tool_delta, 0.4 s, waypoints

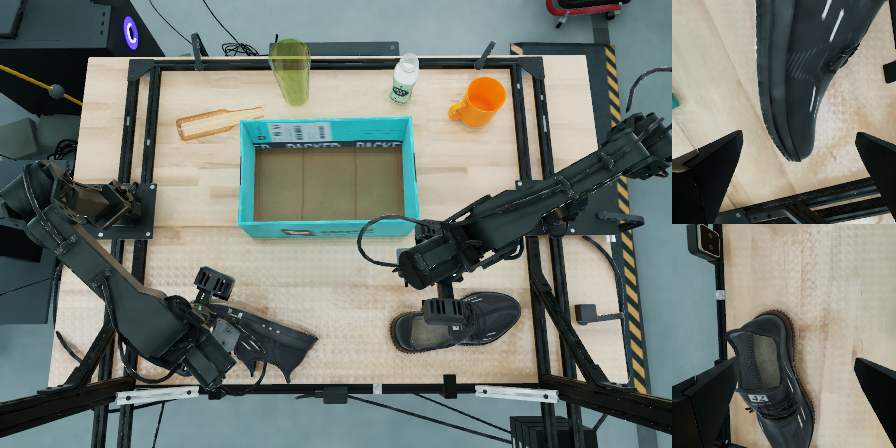R 154 801 68, -20 94 -28, -1 28 96, 80. L -240 847 14, 0 100 7, -38 6 -92, 80. Camera 981, 0 98 22, 100 0 0

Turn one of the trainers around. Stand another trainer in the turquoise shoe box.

R473467550470464479500 L500500500500500500500
